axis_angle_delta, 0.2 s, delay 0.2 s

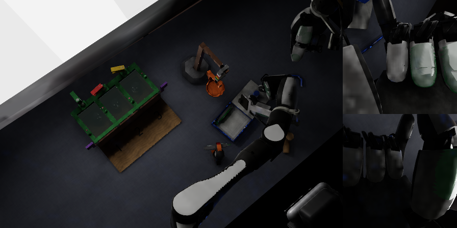R 382 -367 89, -15 94 -30, -12 28 95, 11, tips 30 92 68, 32 55 71, 19 75 5, 35 73 -7, 50 72 -24. L 375 -228 44, 26 4 -96, 18 -98 1, 23, tips 38 -102 66, 38 -54 68, 19 -76 8, 34 -74 -5, 46 -74 -24. Camera 274 178 1218, 17 -14 -97, -62 -78 0

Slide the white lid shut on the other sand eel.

right rotation: -1.00 0.00 -0.05 0.1; gripper: 1.6; thumb: 0.0 0.0 0.0; index: 0.0 0.0 0.0
left position: -0.6 2.7 -0.6; rotation: 0.08 0.45 -0.89 0.7; gripper: 2.8; thumb: 0.0 0.1 0.0; index: 0.0 -0.1 0.0
